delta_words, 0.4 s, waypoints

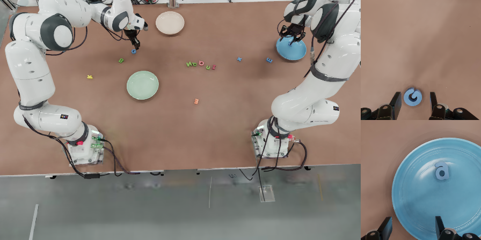R 678 1040 869, -1 100 -1, 91 0 -42, 59. L -290 1065 855, 1 100 0, 59 0 -81, 38. Camera 1122, 0 95 31, 100 0 0

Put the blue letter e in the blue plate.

R away 1 open 1 L left 18 down 15 near 5 tipleft 1 open 17
